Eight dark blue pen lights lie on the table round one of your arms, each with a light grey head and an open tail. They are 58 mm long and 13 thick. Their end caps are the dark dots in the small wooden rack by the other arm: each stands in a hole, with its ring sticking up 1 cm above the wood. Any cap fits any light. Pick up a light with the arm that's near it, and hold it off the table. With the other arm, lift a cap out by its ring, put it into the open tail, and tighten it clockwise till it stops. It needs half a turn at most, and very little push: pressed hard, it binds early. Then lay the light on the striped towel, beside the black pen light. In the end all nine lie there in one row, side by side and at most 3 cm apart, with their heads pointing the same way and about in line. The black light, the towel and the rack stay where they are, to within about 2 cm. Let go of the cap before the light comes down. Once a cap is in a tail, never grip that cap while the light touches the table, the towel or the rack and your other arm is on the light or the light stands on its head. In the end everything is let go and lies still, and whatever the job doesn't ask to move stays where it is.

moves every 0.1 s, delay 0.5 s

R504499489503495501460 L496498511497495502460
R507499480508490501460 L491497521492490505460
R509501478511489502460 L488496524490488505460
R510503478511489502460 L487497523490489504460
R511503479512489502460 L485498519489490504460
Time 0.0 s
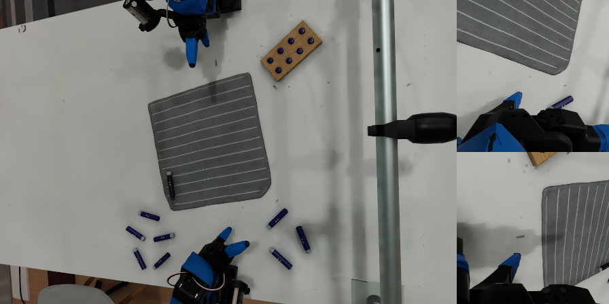C610 R436654287498589454483545588114 L452657195520584551423546456114

R511503479511490502460 L483499517487490503465
R512503484511490502472 L480498515488489502480
R513504491512489503486 L478498514489488501492
R513504495511488503500 L476498508490488500500
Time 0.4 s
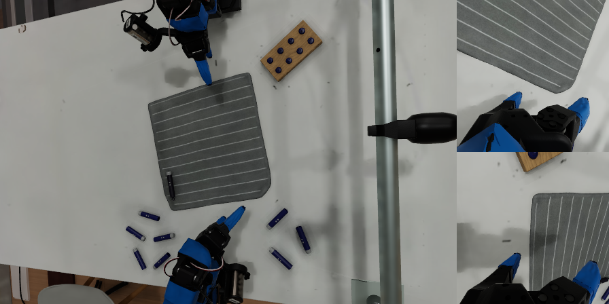C610 R439653279502592462472537589065 L448657203509590542428535440064

R513504497510488503500 L475498503491488500500
R514503500509488503500 L474499495492487499500
R513504504508488503500 L474500489492486499500
R512504507507488502500 L477500483493486498500
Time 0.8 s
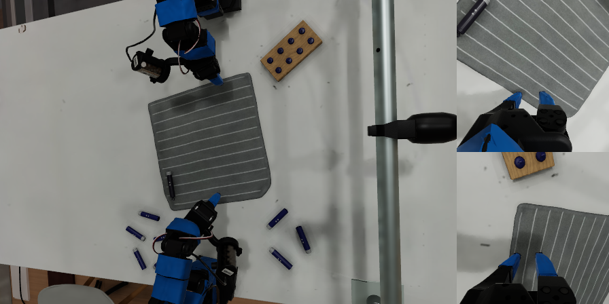C610 R445653271504597475458525587017 L440656210500596528439522424023

R512504509507487503500 L479500479494486498500
R512504511506486503500 L481500477494486498500
R511504512506487503500 L483500477494486497500
R509506514507487503500 L484501477494486497500
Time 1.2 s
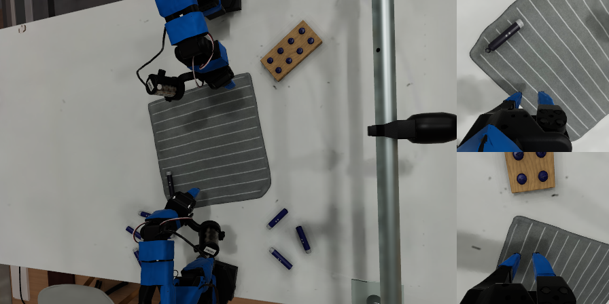C610 R451653270504599486442514581015 L428655210496599516457513411022

R508507516507487504500 L486502477495486497500
R509504515505486503500 L485503479498485499500
R510501512502486501500 L482503482500485500500
R511502510500487500500 L484506482499485499500
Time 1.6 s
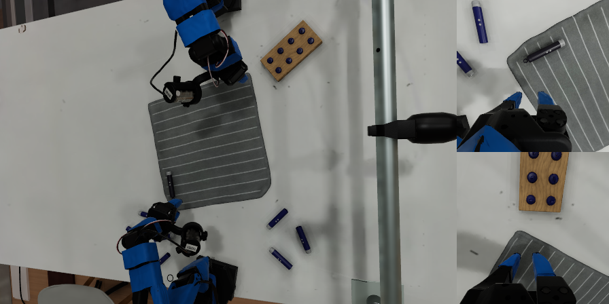C610 R457654274503600493428507569015 L419655202496600507478506403022

R512504509498487499500 L487509481499485498500
R507503505498492499500 L494507488499492498500
R504506504501493501500 L495505489499493499500
R504509505503492502500 L493505487500491499500
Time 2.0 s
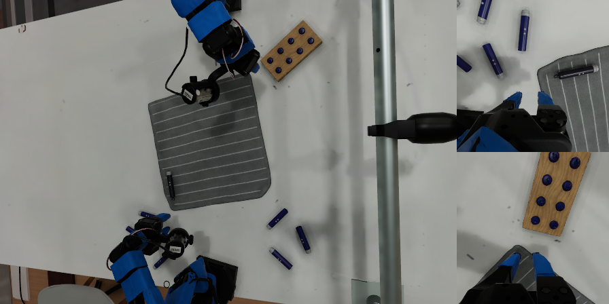C610 R462655278502600497416503553015 L412656193498600502502502400022

R504511506504492503500 L494505487499492499500
R501509504504495503500 L498504492499496499500
R500506501502498501500 L500506495499498498500
R501504498 L500508495499498498500
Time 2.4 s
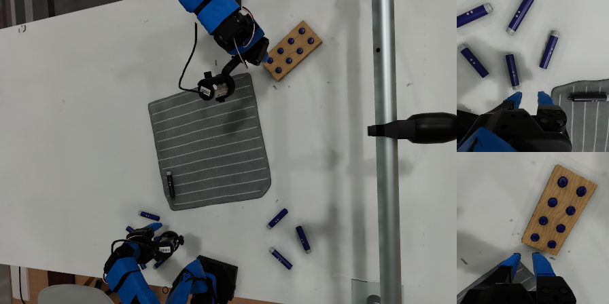C610 R465656283502600498409502541015 L407657187498600502519502402022

R502504498500499500500 L500507495499498498500
R502504498 L501507495499499497500
R502504498500499500500 L501508496499499497500
R502504497 L501508496499498498500
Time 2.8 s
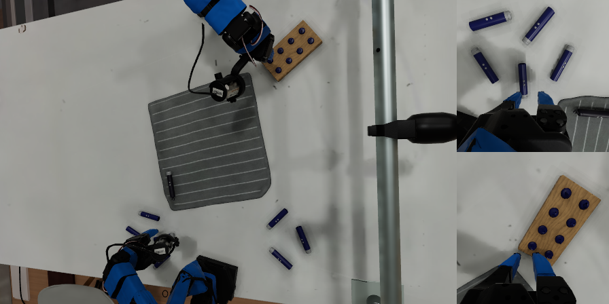C610 R467658284500600500405501532015 L403659182497600502530502405022

R501503498 L501505497
R500502499 L502503498
R499502499 L502502499
R499502499 L502501499
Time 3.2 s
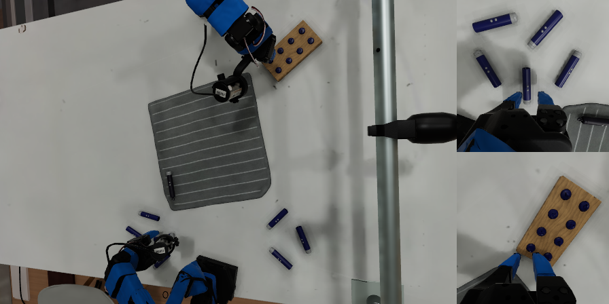C610 R468659284500600500405500531015 L403661180498600501533501406022

R499502499 L502501499
R499502499 L502502500
L502501500
hold
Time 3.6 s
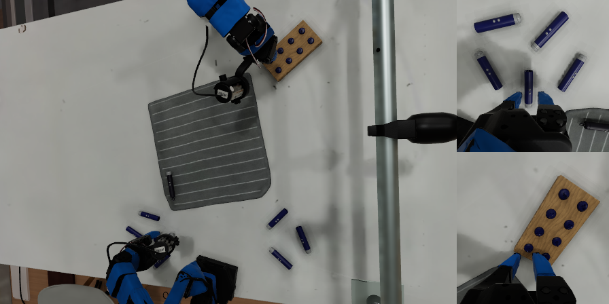C610 R468659284500600500405500531015 L402663180499600501535501406022

hold
hold
R501504499 L501505501500502499500
R502508498 L502509502
R501508498 L502510501
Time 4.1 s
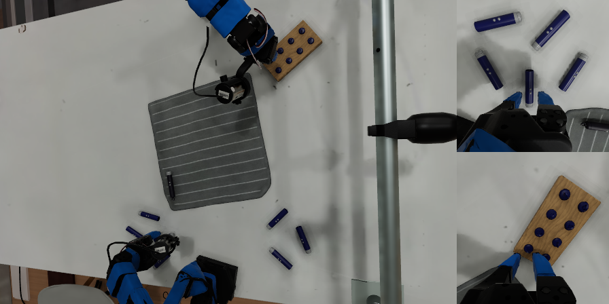C610 R468660284500600500405500530015 L403663180499600500535500406022

R501508499 L502509501
R502507499 L501508501
R502505500 L501506501
R501503500 L500504501
R501502499 L501503500
R501501499500500500485 L501502500500501499478
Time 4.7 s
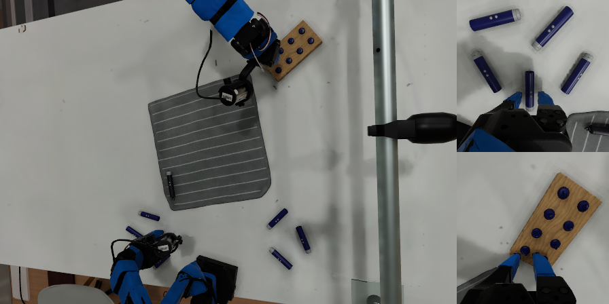C610 R469662283500600500405501530015 L403666179500600500534500406022

R501500500500500500485 L502502500500501499478
R500500500500500500494 L502502499499500499489
L502502499499500499489
L502501500500500499489
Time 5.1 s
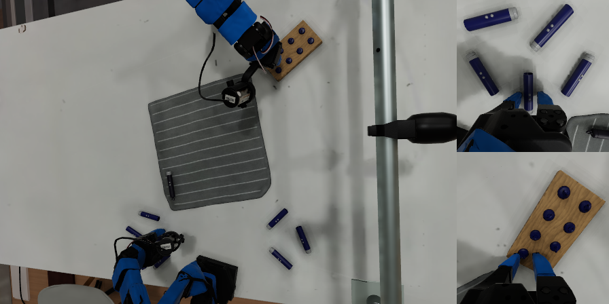C610 R469664283500600500405500530015 L403668180499600500533500406021

L502501499
R500498500499500499497 L500486502501504502490
R500495501 L498471505502508504490
R500495501498500498497 L494469507503508507490
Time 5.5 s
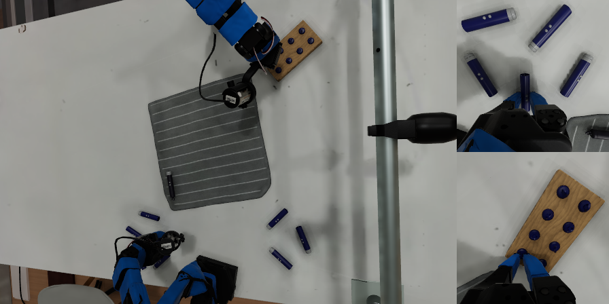C610 R470665282500600500405500530005 L403668180499600500533501406011

R499493501497500497497 L492482515504513508490
R499491501496500496497 L494492521503518507490
R499483499496497497497 L496494523503520506490
R498476496497495498497 L498495523503520506490
R494480491494495497497 L499494524504519506490
R493485484489496493497 L501494524504519506490
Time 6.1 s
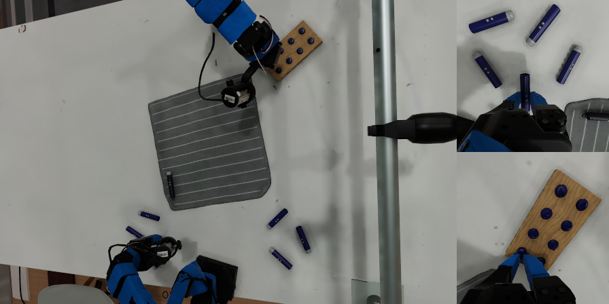C610 R470663282502600498405502530005 L404661181498600501524502403011

R491489483488497494497 L502494525504520506490
R490490483487497495497 L503494525504519505490
R489490484487498496497 L505493525505520506490
R488491484487499497497 L506493525505520506490
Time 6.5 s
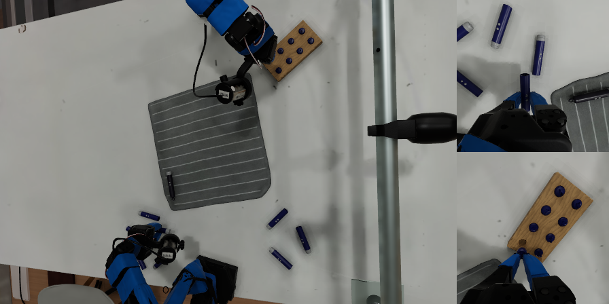C610 R470657281506600493403508523005 L404660189494600504495504400011

R487491484486499498497 L508494525504519505490
R487491485486499499497 L509493525505519505490
R486491485486499500497 L511493524505520505490
R485491486486499501497 L512493524505519505490
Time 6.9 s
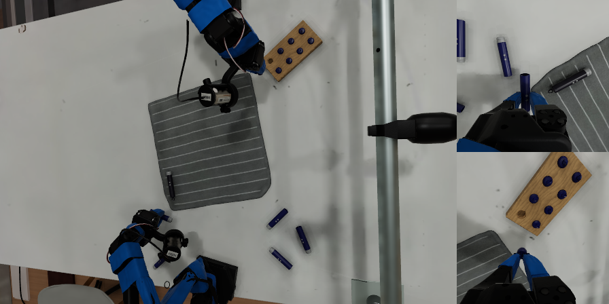C610 R467652274515596477403519515005 L407660198491599509467505406011

R485491487486499501497 L514493524505519504490
R485492487486500502497 L515493523506520504490
R484492488486500503497 L517493522506520504490
R483492489487500504500 L519493522506519504490
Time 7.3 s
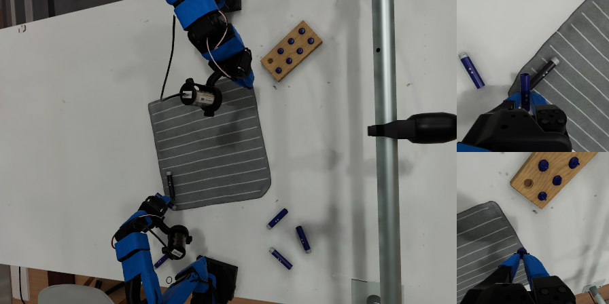C610 R462649267520589459403525507005 L411659207490599514441506419011

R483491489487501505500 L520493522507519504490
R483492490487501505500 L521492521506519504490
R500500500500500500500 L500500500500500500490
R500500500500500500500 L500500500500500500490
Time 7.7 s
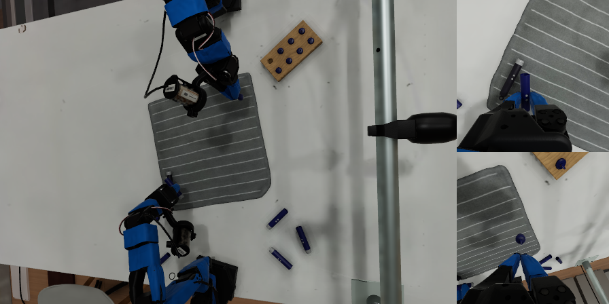C610 R457645261519579442403523499001 L418658215491598520421505439011

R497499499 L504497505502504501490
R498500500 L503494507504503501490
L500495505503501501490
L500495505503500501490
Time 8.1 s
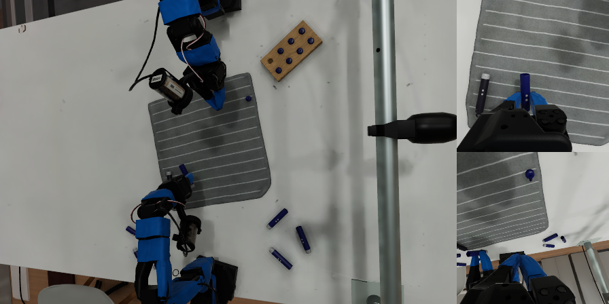C610 R452642257516569429402517495000 L425658221493596525408504461011

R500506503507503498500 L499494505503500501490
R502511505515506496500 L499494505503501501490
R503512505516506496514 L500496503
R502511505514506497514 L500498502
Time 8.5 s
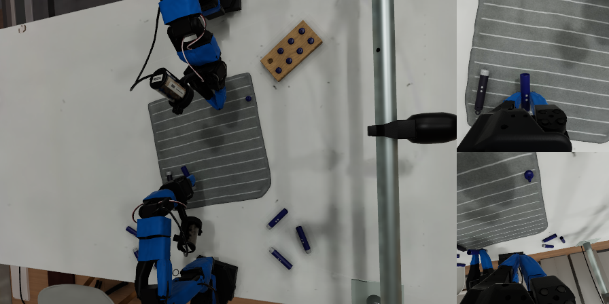C610 R452642257516569429402518495000 L426659220494597523408504461011

R502511506514506497511 L500498501
R503511506515506498500
R502511506515506498500
R502511506514507498500
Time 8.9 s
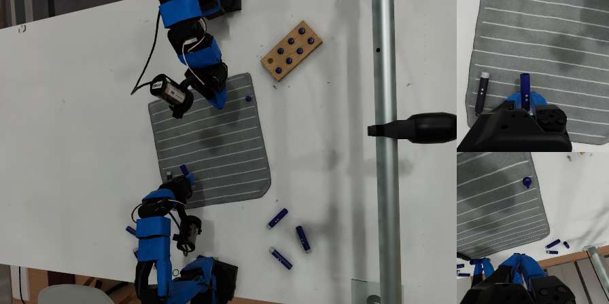C610 R452644257515575435402521502001 L425659221494597524408504461011

R502511506514507499500
R503510506514507500500
R502510506514507500500
R502511506514507500500
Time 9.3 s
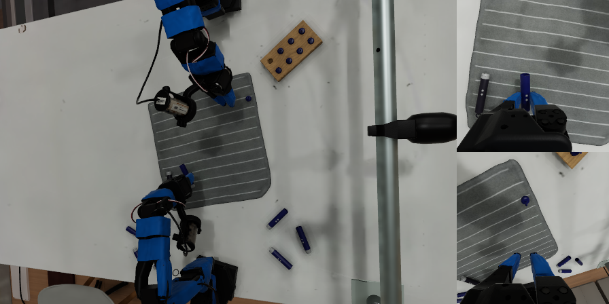C610 R452648259512586450404523515013 L425658221493597525408504461011

R502510506514508501500
R502510506514508501500
R502510506513507502500
R502510507514507502500
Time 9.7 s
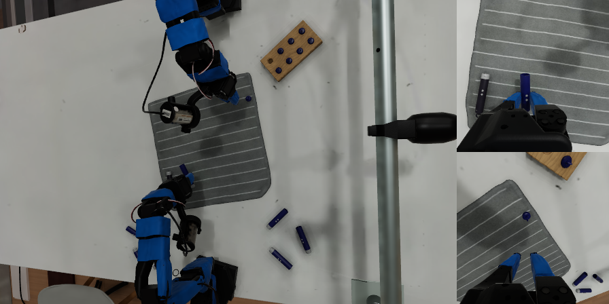C610 R453652261509593465407520530013 L425658221493597525408504461011

R502510505513507503500
R502509504511506503500
R502507504509505502500
R503505501504502501500
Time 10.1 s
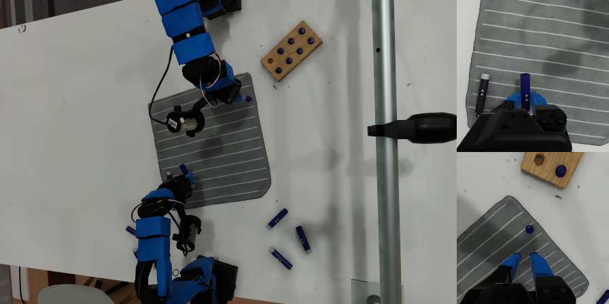C610 R453656262505598482411512543013 L425658221493597525408504461011

R504504498
R504505497499499500500
R503504498
R502503501
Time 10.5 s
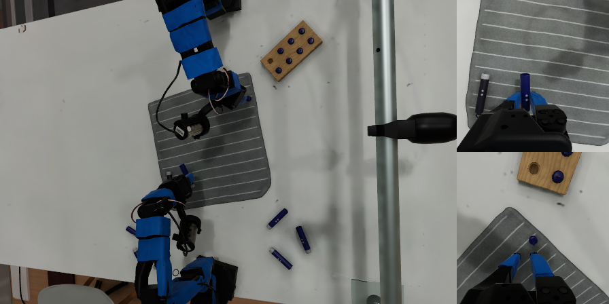C610 R454660263501600497415502553013 L425658221493597525408504461011

R501502501
hold
hold
hold
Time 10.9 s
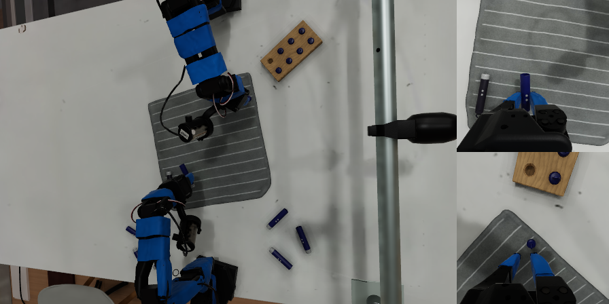C610 R455662263500600500416500554013 L425658221493597525408504461011

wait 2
R502504500 L500501500
R504507500500499500500 L501503499499500500490
R505508500 L500502499
R504508500 L500502499
R502507499500499500500 L500502499
R502505499
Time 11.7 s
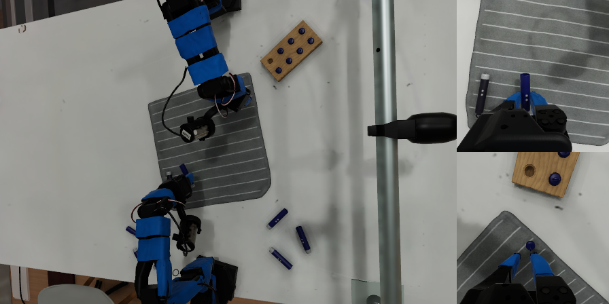C610 R455662263500600500415500553013 L425658221493597525408504461011

R502503499
R501502499 L500502499
R501501499500499500487
R500500499500499500487
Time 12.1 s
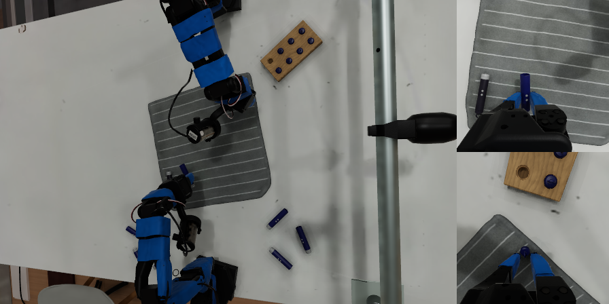C610 R457665263500600500415500552013 L425658221493597525408504461011

R500500500500500500495
hold
hold
hold
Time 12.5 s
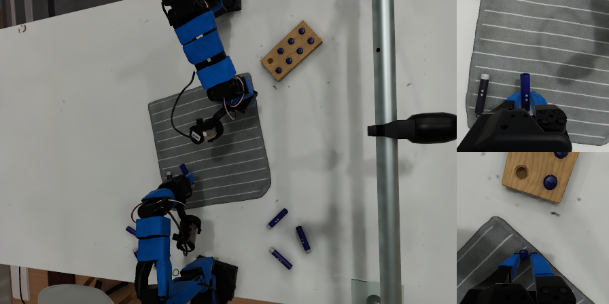C610 R457667263500600500414500552010 L425658221493597525408504461011

R500497500499499500497 L502500502500501500490
R500494500498500499497 L505498505502504501490
R500491500496500499497 L506498505502505501490
R500489500496500499497 L506498505502505501490
R497482500496496499497 L506497506502505501490
R495477502496492499497 L506497506503505501490
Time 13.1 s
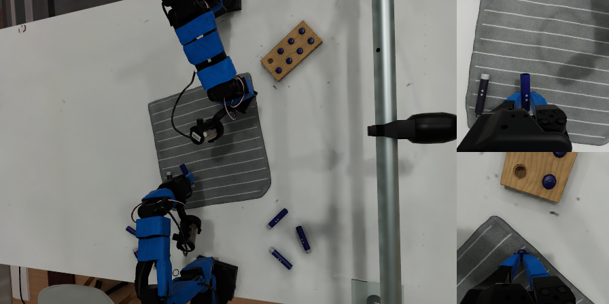C610 R458667262500600500414500552005 L425658221493597525408504461011

R494478497490492498497 L505496506503505501490
R492482491486493497497 L506496506502505501490
R491485491485494498497 L506496507503505501490
R491487493485495498497 L507497506502505501490
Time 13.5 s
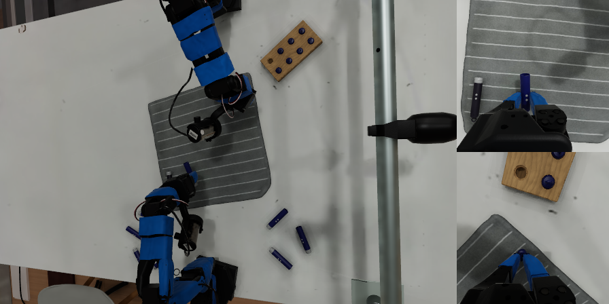C610 R458664262502600496414503550005 L428658222494596526405503468011

R491489494485495499497 L507497505502505501490
R491488494485494500497 L506496505503505501490
R490488494486494501497 L507496505503505501490
R490488494485495502497 L507495507503505501490
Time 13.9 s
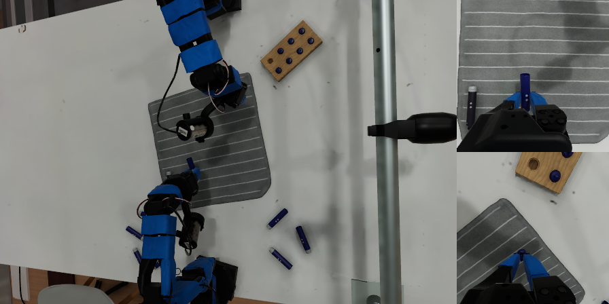C610 R456656261505598483408512538005 L430657225495595530403503475011

R490488495485496502497 L507496506503505501490
R490488495485496503497 L507497504502505501490
R490489495485496504497 L507498504501505501490
R490489495485496505497 L507498504502505501490
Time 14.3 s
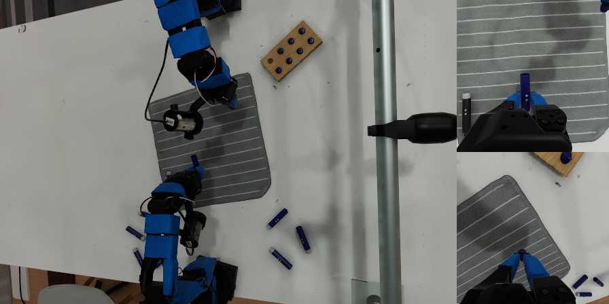C610 R453652258509593464405519525005 L433656226496595532402502482011

R490488495486496505497 L507498503502505501490
R489488496486497506497 L507497504502504500490
R489489496485497506497 L507496505503504500490
R490489496486498506497 L506495506504504501490
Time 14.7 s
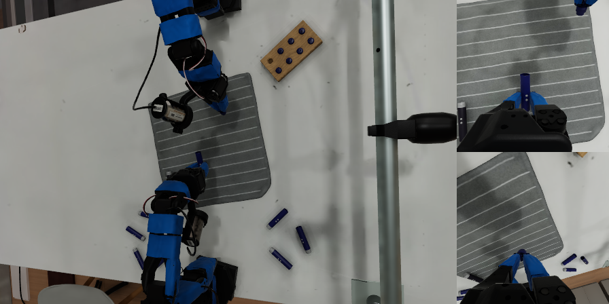C610 R450648256510583446403520514005 L436655228497594535401501489011

R490489497487498507497 L504490507506503500490
R489488497486498508497 L503485509509501500490
R490495493489499507497 L502487508508501500490
R492502490493500506497 L501489507506500500490
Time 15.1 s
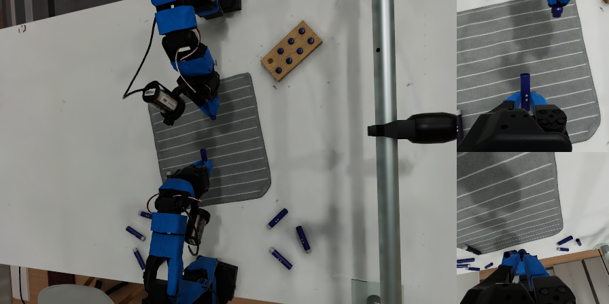C610 R446643253508571430401515503005 L438655230499593537400500496011

R493505491495500505497 L500492505505500500490
R495505496499500503497 L500493504504500500490
R497503497500501501497 L500493504504500500490
R498501496 L500492505505500500490
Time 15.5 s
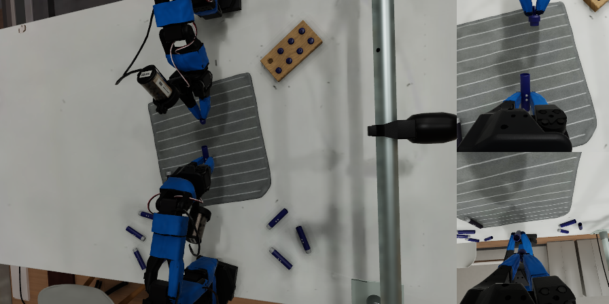C610 R443639251505557418400505497005 L440652232500590543400500499011

R497500495 L500489506506500500490
R497499495498501500497 L501489506506500500490
R498498494 L501489506506500500490
R498498495 L500491505505500500490
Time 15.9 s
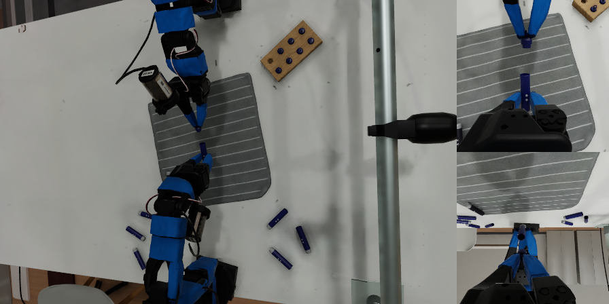C610 R441640248504551414400500496005 L440650233500588547400500499011

R498498497 L500494503503500500490
R498498499 L500495502
R498498499 L501496502
R498499499 L501496501
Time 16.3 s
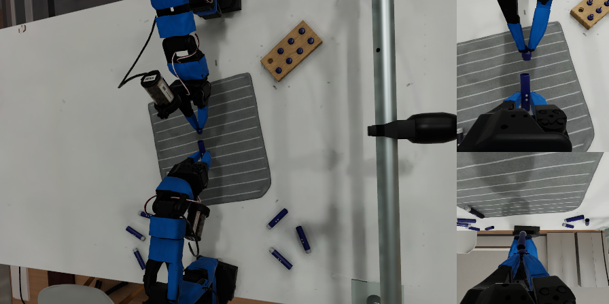C610 R441641247503552414400500496005 L440648235499586551400500499011

R498499499 L500497501
R499498500 L500498501
R499499500 L501498500
hold
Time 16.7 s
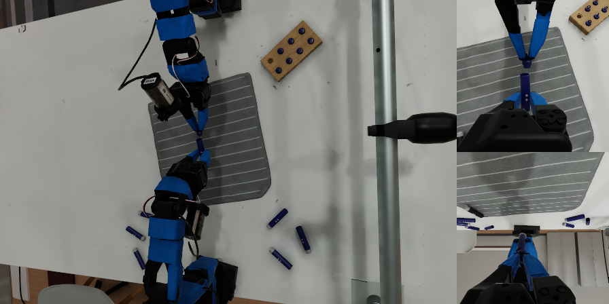C610 R441641246503551414400500496005 L440647236499585553400500499011

hold
hold
hold
R499497501 L500500500500499499490
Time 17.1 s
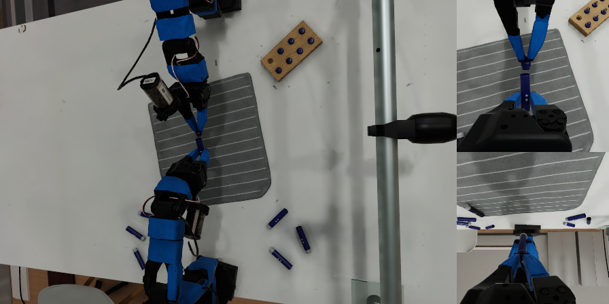C610 R441641246503551414400500497005 L440646236499584554400500499011

R499494502501500500497 L500500500500498499490
R499494503503500500497 L500500500500498499490
R499492503 L500500500500498498490
R500493502501500500497 L500500500500497498490
R500496502
R500498501
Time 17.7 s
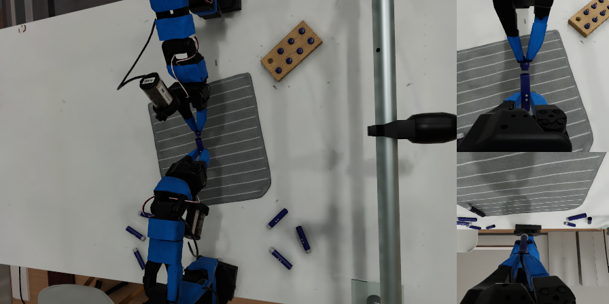C610 R440640246502551414400500497005 L440646236499584555400500499011

hold
hold
hold
hold
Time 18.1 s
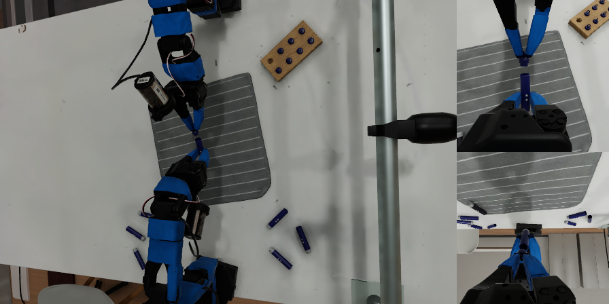C610 R440638246502553415400500498005 L440646236499584555400501498011

hold
hold
R500503498
R500507495
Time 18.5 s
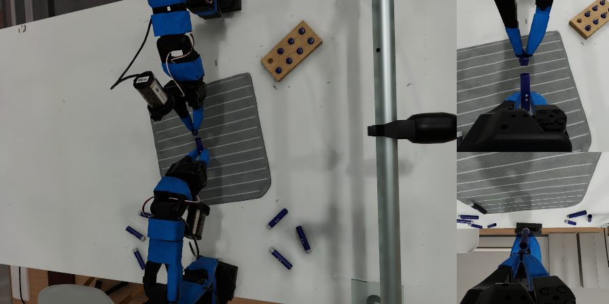C610 R440638246502553415400500498005 L440646236499584555400501497011

R500507495
R500506496
R500504496
R500503495
